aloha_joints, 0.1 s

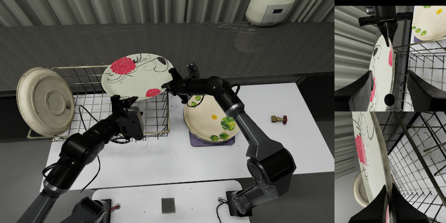R joints 23 99 -94 42 48 50, 413 -9 304, 45 71 -54, -45 -35 -82, 3. L joints -35 64 -70 3 36 62, 293 92 363, 75 -50 -43, -56 -13 -82, 53. Camera 4 5 865, 47 -3 -88, -6 -100 0
[-0.613, 1.125, -1.219, 0.045, 0.625, 1.078, 0.53, 0.397, 1.723, -1.646, 0.734, 0.833, 0.869, 0.03]

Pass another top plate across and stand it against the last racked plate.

[-0.621, 1.126, -1.215, 0.110, 0.581, 1.052, 0.53, 0.396, 1.693, -1.665, 0.754, 0.825, 0.862, 0.00]
